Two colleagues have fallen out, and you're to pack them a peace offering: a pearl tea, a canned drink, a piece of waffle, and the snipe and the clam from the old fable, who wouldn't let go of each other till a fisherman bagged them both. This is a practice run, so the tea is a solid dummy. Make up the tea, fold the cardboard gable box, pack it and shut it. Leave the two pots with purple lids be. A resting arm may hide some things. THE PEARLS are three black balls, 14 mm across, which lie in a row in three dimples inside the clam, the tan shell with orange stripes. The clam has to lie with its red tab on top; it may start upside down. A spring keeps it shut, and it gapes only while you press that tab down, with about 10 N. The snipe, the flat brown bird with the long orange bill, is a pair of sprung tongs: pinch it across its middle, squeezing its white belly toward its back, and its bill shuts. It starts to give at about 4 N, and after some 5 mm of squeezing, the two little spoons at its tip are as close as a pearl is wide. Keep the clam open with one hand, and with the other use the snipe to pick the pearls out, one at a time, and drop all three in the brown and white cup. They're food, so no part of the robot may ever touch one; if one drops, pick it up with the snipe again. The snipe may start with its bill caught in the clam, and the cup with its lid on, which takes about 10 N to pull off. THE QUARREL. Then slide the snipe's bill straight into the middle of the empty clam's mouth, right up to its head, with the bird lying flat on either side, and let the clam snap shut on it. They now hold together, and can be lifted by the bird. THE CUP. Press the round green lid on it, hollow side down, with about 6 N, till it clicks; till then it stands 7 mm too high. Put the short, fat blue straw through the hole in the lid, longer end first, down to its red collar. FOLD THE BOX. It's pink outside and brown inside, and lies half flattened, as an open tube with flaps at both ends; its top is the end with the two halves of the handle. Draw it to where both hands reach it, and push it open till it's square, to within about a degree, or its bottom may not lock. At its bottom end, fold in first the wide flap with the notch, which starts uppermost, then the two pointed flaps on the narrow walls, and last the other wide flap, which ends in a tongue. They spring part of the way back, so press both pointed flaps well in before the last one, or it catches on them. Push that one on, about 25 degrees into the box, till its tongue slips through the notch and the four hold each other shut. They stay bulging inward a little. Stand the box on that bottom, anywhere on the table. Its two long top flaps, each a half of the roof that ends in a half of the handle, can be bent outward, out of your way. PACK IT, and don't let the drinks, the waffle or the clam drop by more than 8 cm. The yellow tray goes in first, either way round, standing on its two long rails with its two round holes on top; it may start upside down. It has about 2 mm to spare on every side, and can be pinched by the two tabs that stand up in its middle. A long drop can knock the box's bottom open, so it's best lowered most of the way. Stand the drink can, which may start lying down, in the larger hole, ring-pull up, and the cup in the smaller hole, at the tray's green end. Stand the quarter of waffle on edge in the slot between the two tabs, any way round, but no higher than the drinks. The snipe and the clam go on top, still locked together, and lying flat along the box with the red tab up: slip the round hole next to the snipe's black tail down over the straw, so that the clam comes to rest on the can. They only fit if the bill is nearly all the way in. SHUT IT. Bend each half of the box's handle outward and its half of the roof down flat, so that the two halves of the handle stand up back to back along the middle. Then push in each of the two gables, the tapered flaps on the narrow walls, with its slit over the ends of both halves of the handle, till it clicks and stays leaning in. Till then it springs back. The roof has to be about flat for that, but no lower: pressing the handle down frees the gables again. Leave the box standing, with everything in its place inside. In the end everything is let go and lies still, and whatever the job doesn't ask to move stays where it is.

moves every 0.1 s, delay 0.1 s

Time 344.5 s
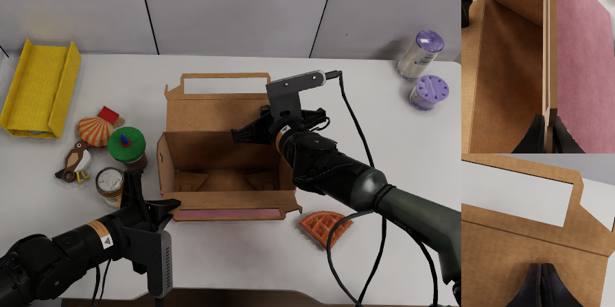C566 R520667343478566572596502528000 L481661298559559554502566425002

R499472505
R500461505
R503455504
R504468503
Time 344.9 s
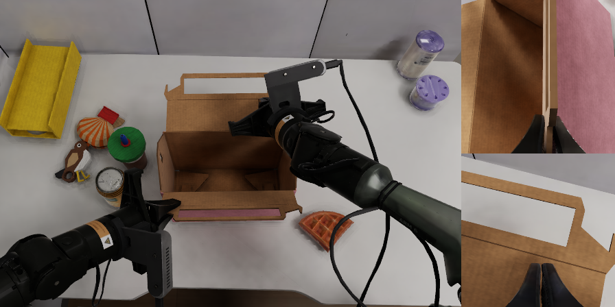C566 R518660344477565572596502529000 L481661298559559554502566425002

R504483502
R503493502
R503496503
R503495503
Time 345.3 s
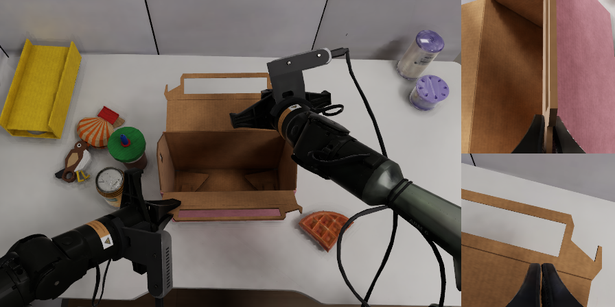C566 R519655344478566572596502529000 L481661298559559554502566425002

R502495503
R502495503
R502495503
R502495503
R502495503
R502495503
R502497503
